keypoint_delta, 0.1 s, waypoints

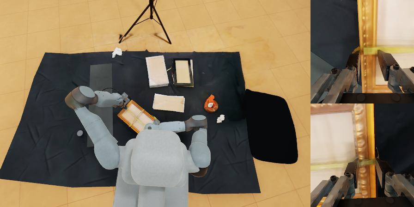R -6 1296 149, 5 100 5, 75 0 -66, 28. L -273 1300 376, 5 100 5, 76 -1 -65, 28. Camera 1450, 2 95 31, 100 -2 0

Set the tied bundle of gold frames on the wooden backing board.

R498499501521499482478499520 L501499502477500519520500482
